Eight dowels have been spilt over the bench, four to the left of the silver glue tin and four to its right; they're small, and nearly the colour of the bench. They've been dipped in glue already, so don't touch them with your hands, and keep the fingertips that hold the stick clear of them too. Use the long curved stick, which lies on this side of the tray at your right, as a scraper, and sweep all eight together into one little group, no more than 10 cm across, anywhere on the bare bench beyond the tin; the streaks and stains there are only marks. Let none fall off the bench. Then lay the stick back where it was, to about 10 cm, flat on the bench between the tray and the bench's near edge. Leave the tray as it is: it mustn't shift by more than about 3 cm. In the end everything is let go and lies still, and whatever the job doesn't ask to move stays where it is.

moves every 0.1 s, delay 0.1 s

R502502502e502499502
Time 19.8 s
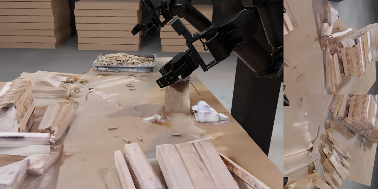C522 R490584635426558466459500591108e606577644 L510583473419558509512503599108e621579502

R506508509503500498500e507496506
R513517521506500495500e514491513
R520522530508499494500e522485520
R527527539510498492500e528478526
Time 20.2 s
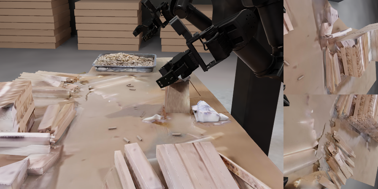C522 R494589641429563469457496590108e611573648 L510583473419558509512503599108e621579502

R534529547512498490500e532471531
R539528552513497489500e533464534
R543524556515495488500e532456536
R544518558515494487500e529449538
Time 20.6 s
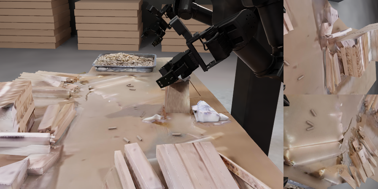C522 R509599661440577478451487586108e623559661 L510583473419558509512503599108e621579502

R543511556515492487500e524443538
R540504554515490488500e518437537
R535498549513488488500e510434536
R529494543512486488500e500434534
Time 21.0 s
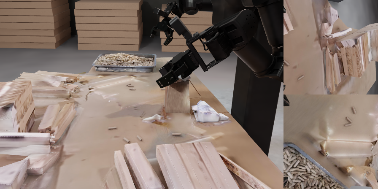C522 R524601681457589486436480574108e629536676 L510583473419558509512503599108e621579502

R521491534510485489500e491435531
R515490524508484489500e482439528
R508490516506483490500e475444524
R502492506503483491500e470451521
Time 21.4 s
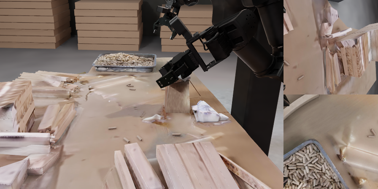C522 R529597691472595488418483555108e624512687 L510583473419558509512503599108e621579502

R498495499501484491500e466459518
R496498493500485492500e465467515
R495500488498486493500e466474511
R495503485497488494500e469481509
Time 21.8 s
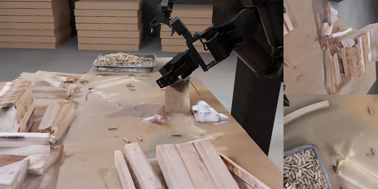C522 R527595687486597482407493535108e611498694 L510583473419558509512503599108e621579502

R496504485496490495500e472487507
R497504485496492497500e478491505
R498503490498494498500e484494503
R499502494499496498500e490497502
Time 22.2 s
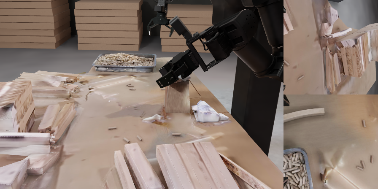C522 R526596681493597475403499524108e602493696 L510583473419558509512503599108e621579502

R499501498e495499501
hold
hold
hold
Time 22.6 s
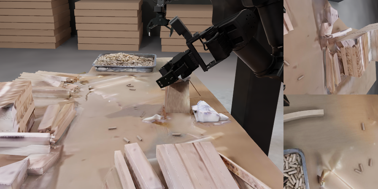C522 R526596681494597475403500523108e600493697 L510583473419558509512503599108e621579502

hold
R505507510500497500472
R511515520500493500472
R516520527500493499480
R516519527500493499500
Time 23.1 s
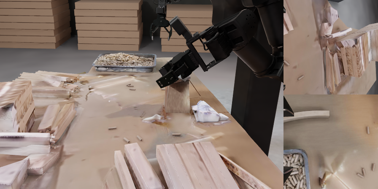C522 R529601687496596474401500514080e599494697 L510583473419558509512503599108e621579502

R516519527500492499500
R516519526500492500500
R515520527501493500500
R516520527501493499500
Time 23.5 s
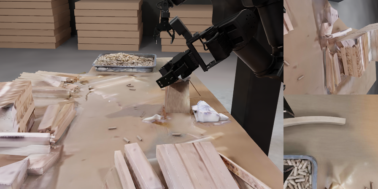C522 R535608698499596474400499502080e595497698 L510583473419558509512503599108e621579502

R516519526500492499500
R516519526500492499500
R510512517501496499500
R509510514501497499500
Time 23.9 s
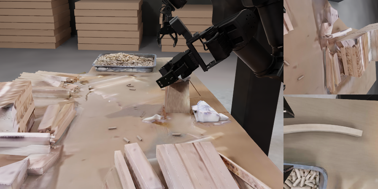C522 R540614707502597474400500492080e589501699 L510583473419558509512503599108e621579502

R509511515500495500500
R510512517501495499500
R506507510
R505506507500498500500
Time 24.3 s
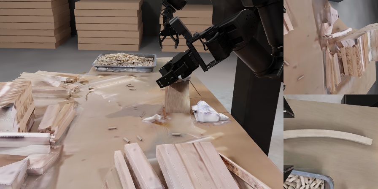C522 R542618712504597475401500486080e585504700 L510583473419558509512503599108e621579502

R506507508500497500500
R507507509
R505505507500498500500
R505504505
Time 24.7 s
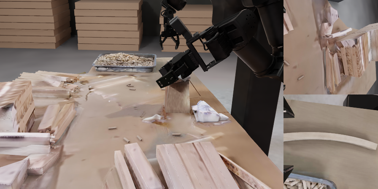C522 R544620715504597474402499482080e583506700 L510583473419558509512503599108e621579502

R504504505
R504504504500499499500
R504504505500498499500
R504504505
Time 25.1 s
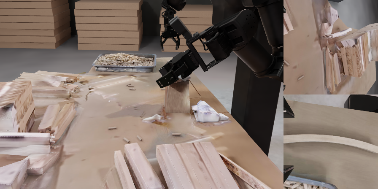C522 R545621716505596474402500480080e581507700 L510583473419558509512503599108e621579502

R503502503
R502501501
hold
hold
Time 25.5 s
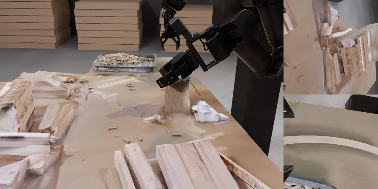C522 R546622717505597474402500480080e579509700 L510583473419558509512503599108e621579502

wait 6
R502513498500498500476
R504527495500496500476
R506533494500496499483
R506532497
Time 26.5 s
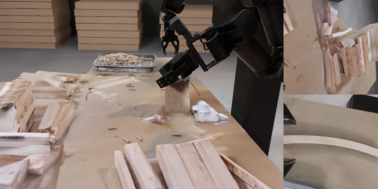C522 R546631715505597474403499476057e574513699 L510583473419558509512503599108e621579502

R505528499
R503524500
R502517501
R503511501
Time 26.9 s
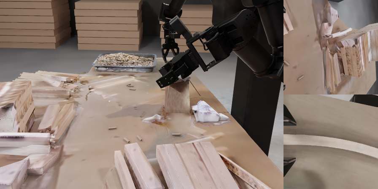C522 R547640715506597475403500476056e568520697 L510583473419558509512503599108e621579502

R502505501500500500460
R501501500500500500460
R500500501500500500460
R500500500500500500475
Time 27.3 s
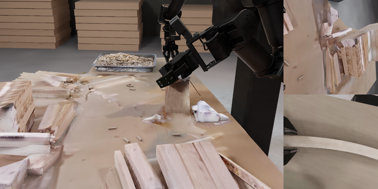C522 R547642715506597475403500475018e566522696 L510583473419558509512503599108e621579502

R499500500500500500483
R499500500500500500483
R499500500500500500483
R500493500
R500487500
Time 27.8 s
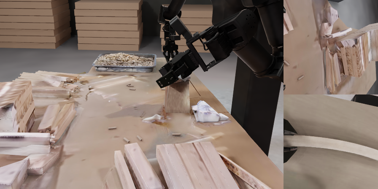C522 R548641715508597475403501475018e568520697 L510583473419558509512503599108e621579502

R495482491
R493480480
R490486469499502502490
R490493464499503502490
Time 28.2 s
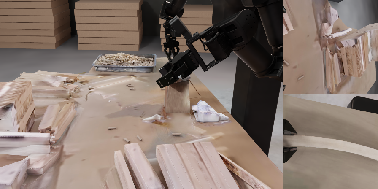C522 R548635710508597476403502476018e575513699 L510583473419558509512503599108e621579502

R491495460498502502490
R492495462
R493496463499502501490
R493496463
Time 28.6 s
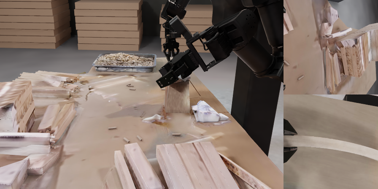C522 R546634695506597476402501479018e582508700 L510583473419558509512503599108e621579502

R494495463499502501490
R493495462
R494496462499502501490
R493496462
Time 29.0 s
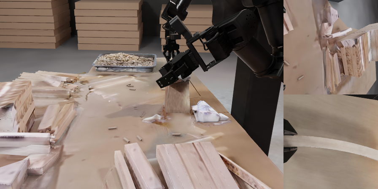C522 R545633681505597475402501482018e584506700 L510583473419558509512503599108e621579502

R494496463499502501490
R494495463
R494495463499502501490
R494496462
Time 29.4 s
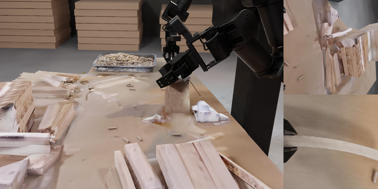C522 R543632667504597476401501485018e584506700 L510583473419558509512503599108e621579502

R494496461499501501490
R494496462499502500490
R495497476
R495497479
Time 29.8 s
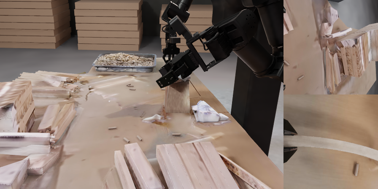C522 R542632654504597475401501487018e581508700 L510583473419558509512503599108e621579502

R495497478
R496496474498501501490
R496497485
R497498489
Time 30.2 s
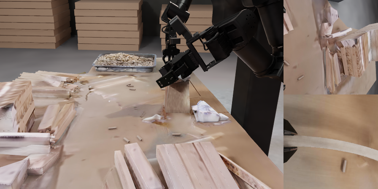C522 R541631647504597474401501489018e578510700 L510583473419558509512503599108e621579502

R497498488
R497497486
R497498488
R497498490
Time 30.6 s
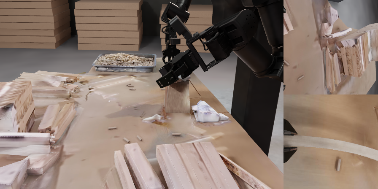C522 R541631643504597475401501489018e576511699 L510583473419558509512503599108e621579502

R497498492
R497498493
R497497492500501501490
R497497491
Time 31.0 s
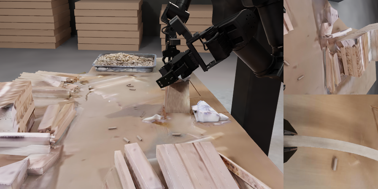C522 R541631642503597475401501490018e575512699 L510583473419558509512503599108e621579502

R497497492
R497497493
R498497494
R498497494
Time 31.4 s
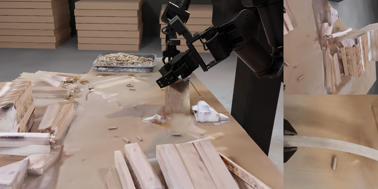C522 R540631641503597476400501490018e574512699 L510583473419558509512503599108e621579502

R497497494
R497497494
R498497495
R498498495
R498498495
R498497495
R498497495
R498498495
R498498495
R498497495
R498497496
R498497496
R497508493
R496519491498499501490
R499520493
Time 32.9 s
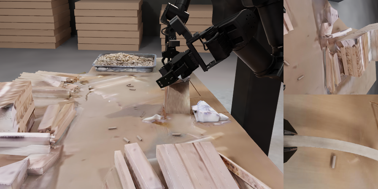C522 R539635639502597475401499490018e572514698 L510583473419558509512503599108e621579502

R502517497500500499490
R502512498
R501508498
R495503499500501500490
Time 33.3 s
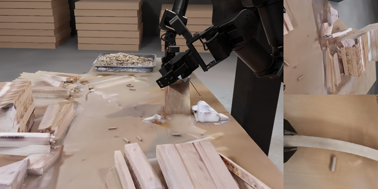C522 R539640639502597475401500490018e567518697 L510583473419558509512503599108e621579502

R488500499
R475499500500503501490
R466499500500505501490
R462498501500506501490
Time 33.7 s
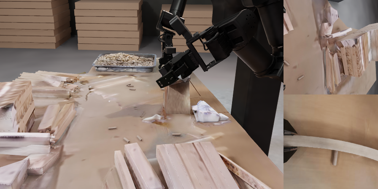C522 R533641639502597475400501494018e563519696 L510583473419558509512503599108e621579502

R461498504500506502490
R461498505500505502490
R463498504500505501490
R462498504500505501490
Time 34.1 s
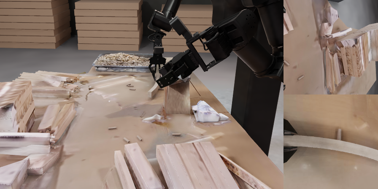C522 R519641641500597475400500502018e558521694 L510583473419558509512503599108e621579502

R462498505500505501490
R462497506500506501490
R463497507500506501490
R463497508500505501490
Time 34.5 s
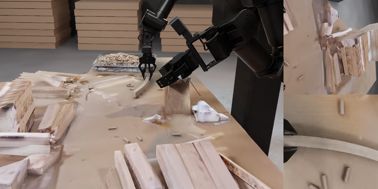C522 R505641644498597476401500510018e553522691 L510583473419558509512503599108e621579502

R464498508500505501490
R471497506500504501490
R479497504500503501490
R492492500
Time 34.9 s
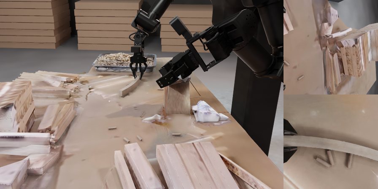C522 R495641647496597476401500516018e550523690 L510583473419558509512503599108e621579502

R501486497
R510473494
R514463493
R507474494
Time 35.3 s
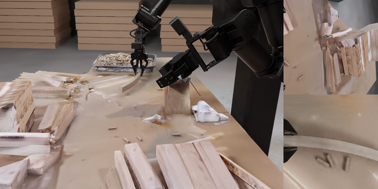C522 R499632646497597477401501517018e552521692 L510583473419558509512503599108e621579502

R499489496
R498497499
R498497499
R497497499
R497498499
R497498499
R497497499
R498497499
R498498499
R497498499
R497498499
R498498499
R498497499
R498497499
R498498499
R497498499
R497498499
R497498499
R498498499
R498497499
R498498499
R498498499
R498498499
R498498499
R511500502499494500490
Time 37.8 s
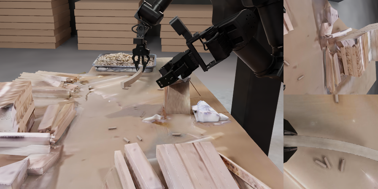C522 R499630645496597476401500517018e556518694 L510583473419558509512503599108e621579502

R524502505500487500490
R534506509501486499490
R535507507501486499490
R534506507501486499490
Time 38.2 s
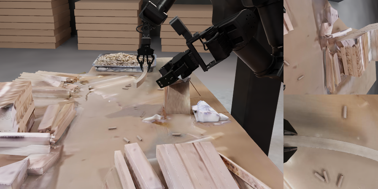C522 R509631647499597476400498496018e561517696 L510583473419558509512503599108e621579502

R534506507501486499490
R534506508501486499490
R535506507501486499490
R529510506501489499490
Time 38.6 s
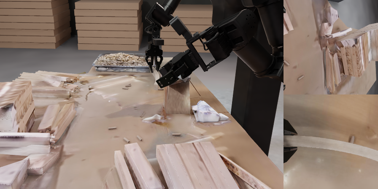C522 R521633650504598478403498475018e566516697 L510583473419558509512503599108e621579502

R524514505501492498490
R514516503501496499490
R507516501
R503512501
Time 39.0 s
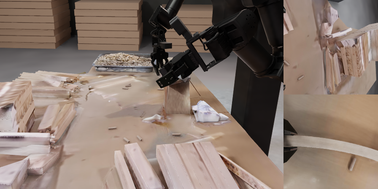C522 R526638651506598480405499468018e566516697 L510583473419558509512503599108e621579502

R503509501
R498505500500502500490
R493503499500505499490
R483501500501511500490
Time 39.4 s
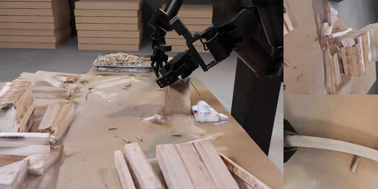C522 R526641651506598480404500471018e564518696 L510583473419558509512503599108e621579502

R473500499501514501490
R468499500500515501490
R467499502500516500490
R468499505500517500490
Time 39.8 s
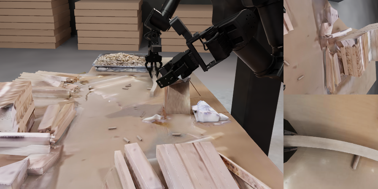C522 R514641652502598480400501494018e559520695 L510583473419558509512503599108e621579502

R468499505500516501490
R469500508501516501490
R470500509501516501490
R477499508500512501490
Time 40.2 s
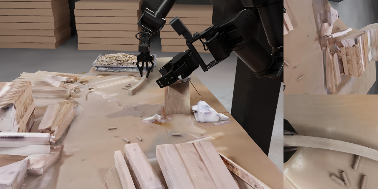C522 R502641654497598480402500518018e555521693 L510583473419558509512503599108e621579502

R484499506500508501490
R495494502500504500490
R503488498
R512475495
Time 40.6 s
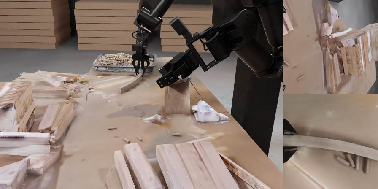C522 R500639655495598481403500525018e555520693 L510583473419558509512503599108e621579502

R517466493
R509477494
R501492497
hold
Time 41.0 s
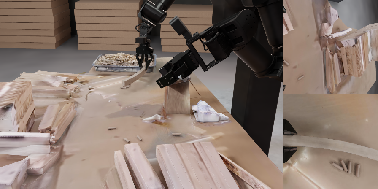C522 R504630654495598480403500525018e560516696 L510583473419558509512503599108e621579502

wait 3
R502500496500508501490
R503501491500516501490
R506502488499518499490
R506502488499518499490
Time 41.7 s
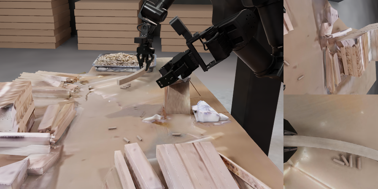C522 R505630651491598482410500543018e560516695 L510583473419558509512503599108e621579502

R505502488500518500490
R505502488500518500490
R506502487500518499490
R506503488500518499490
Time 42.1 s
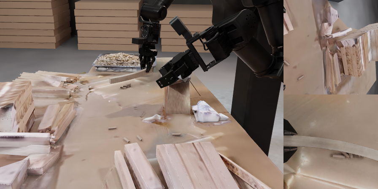C522 R506631647486598485426499567018e558518695 L510583473419558509512503599108e621579502

R505503488500518500490
R505503490500519500490
R506503490499519499490
R506503489499518499490
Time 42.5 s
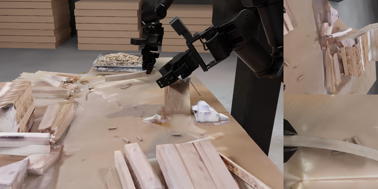C522 R508631642482598489447500585018e557519694 L510583473419558509512503599108e621579502

R506504490500518500490
R507503488500519500490
R508504488500519499490
R509504489500518498490
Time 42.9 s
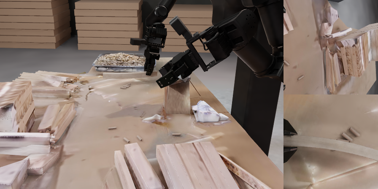C522 R509632638479598495474499596018e557521693 L510583473419558509512503599108e621579502

R510504489500518499490
R509504488500518499490
R511505488499518498490
R509505489499519499490
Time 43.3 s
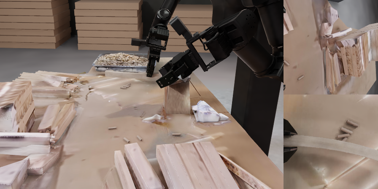C522 R511632634478598501502500600018e556524692 L510583473419558509512503599108e621579502

R510505489500519499490
R511504488500518499490
R511506487500518498490
R510509488500518498490
